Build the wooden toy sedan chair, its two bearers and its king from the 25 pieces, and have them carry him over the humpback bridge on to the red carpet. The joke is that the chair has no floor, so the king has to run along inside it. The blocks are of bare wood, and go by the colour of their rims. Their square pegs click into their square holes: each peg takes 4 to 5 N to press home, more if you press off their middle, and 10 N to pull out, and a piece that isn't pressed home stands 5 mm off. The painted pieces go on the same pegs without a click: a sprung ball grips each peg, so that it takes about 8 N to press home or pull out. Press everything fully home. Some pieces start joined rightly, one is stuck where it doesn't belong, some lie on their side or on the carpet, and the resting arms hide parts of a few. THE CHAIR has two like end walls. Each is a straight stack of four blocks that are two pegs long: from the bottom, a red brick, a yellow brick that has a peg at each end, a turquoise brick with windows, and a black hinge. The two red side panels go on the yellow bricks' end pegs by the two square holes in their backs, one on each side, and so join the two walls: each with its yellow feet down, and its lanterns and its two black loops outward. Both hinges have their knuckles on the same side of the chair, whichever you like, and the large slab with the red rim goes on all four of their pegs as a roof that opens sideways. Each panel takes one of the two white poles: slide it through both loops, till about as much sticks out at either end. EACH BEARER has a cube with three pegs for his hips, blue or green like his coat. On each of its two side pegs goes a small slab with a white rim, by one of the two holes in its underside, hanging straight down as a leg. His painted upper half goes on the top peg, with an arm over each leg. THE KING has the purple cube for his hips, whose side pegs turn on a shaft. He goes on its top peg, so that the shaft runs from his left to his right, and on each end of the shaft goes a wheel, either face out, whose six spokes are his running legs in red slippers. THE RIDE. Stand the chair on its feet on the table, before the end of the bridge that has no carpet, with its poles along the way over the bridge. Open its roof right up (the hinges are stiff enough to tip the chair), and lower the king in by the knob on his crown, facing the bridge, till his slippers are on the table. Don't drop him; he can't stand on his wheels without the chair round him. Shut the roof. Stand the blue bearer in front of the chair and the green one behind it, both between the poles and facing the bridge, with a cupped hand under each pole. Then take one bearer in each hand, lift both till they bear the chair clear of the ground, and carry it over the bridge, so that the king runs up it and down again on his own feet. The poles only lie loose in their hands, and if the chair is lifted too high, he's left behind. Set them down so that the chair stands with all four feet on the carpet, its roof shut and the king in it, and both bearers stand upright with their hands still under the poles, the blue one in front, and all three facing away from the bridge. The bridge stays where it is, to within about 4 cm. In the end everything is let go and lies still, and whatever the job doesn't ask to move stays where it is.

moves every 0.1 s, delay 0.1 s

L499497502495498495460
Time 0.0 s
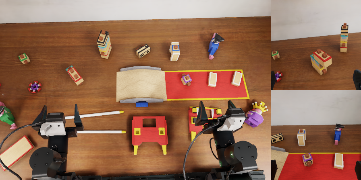C568 R566652303496510599600502504094 L437650296490511599599512509093

L499494504489497491460
L497486510483493485480
L496469516483490481500
L495469525483486480500
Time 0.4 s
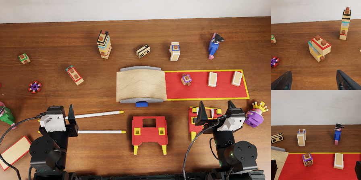C568 R566652303496510599600502504094 L437654298489533594599505510054

L495473530483483480500
L496481536483481482500
L496485541483479484500
L497492547484478487500
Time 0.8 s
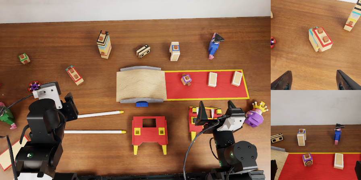C568 R566652303496510599600502504094 L436653307485562577596493525054

L498499550485478490500
L500506550487478493500
L501513549488478496500
L501516544491480498500
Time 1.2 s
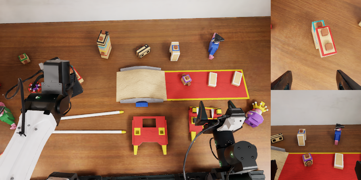C568 R566652303496510599600502504094 L437659322478582554589494546054

L500517540493482500500
L498512531497486500500
L497508525500490501500
L497501518503493501500
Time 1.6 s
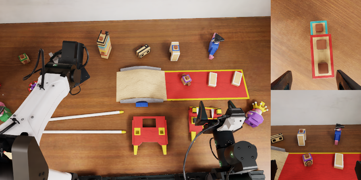C568 R566652303496510599600502504094 L437670331472588538581501559054

L497496515504496501500
L498492513504497501500
L498490513505498501500
L498489513505498501500
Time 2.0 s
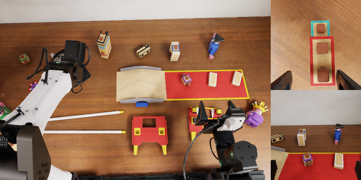C568 R566652303496510599600502504094 L437672332470589535579502562054

L498489512505498501500
L498489512505498501500
L498489512505498501500
L498489512505498501500
L498489512505498501500
L499491510504499501500
L499495506
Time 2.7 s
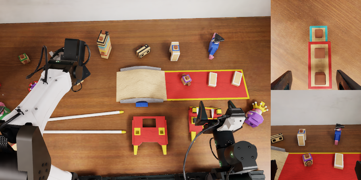C568 R566652303496510599600502504094 L436670334469587538578500563054

L500498503
L500499502
L500499502
L500499502
L500500502
L500499502
hold
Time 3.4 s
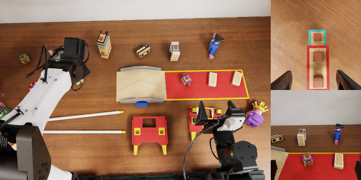C568 R566652303496510599600502504094 L436670335469587539578500563054

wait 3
L498508505
L496515508
L497516506
L496516503
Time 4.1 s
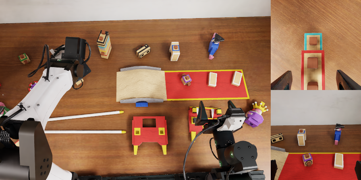C568 R566652303496510599600502504094 L436672338469586540578499563054

L494514503
L493515501
L493514499497501501500
L494513498
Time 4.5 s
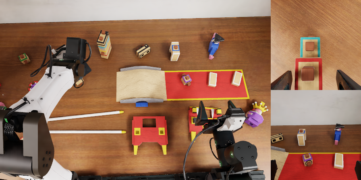C568 R566652303496510599600502504094 L435675340469586541577498563054

L495513498
L494514498
L494514497
L494513496
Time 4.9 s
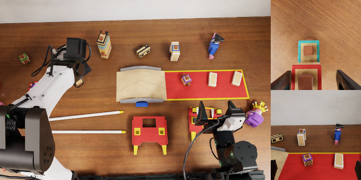C568 R566652303496510599600502504094 L435677342468586541578499563054

L496511495
L497509494497501500500
L497508493497501500500
L497508493
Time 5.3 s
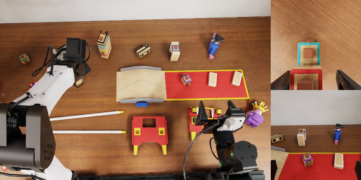C568 R566652303496510599600502504094 L434678342468585541578499563054

L497508493
L497508493
L497508493
L497508493
L498508493
L499508493
L501506495
L501503498
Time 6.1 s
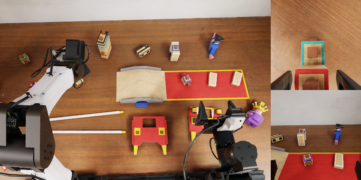C568 R566652303496510599600502504094 L433679341468586540578501563054

L501502499
L501502499
L501502499
L501501499
L501502499
hold
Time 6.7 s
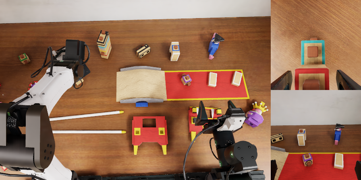C568 R566652303496510599600502504094 L433679341468586539578500562054

hold
L500501499
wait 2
L500501499500500499460
L500501499500500499460
L500501499500500500467
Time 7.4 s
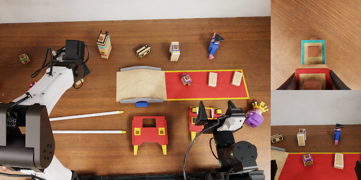C568 R566652303496510599600502504094 L433680341469586539578500562032

L500501499500500500470
L500501499500500500469
L500501499500500500469
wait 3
L500501498
L500501498
hold
hold
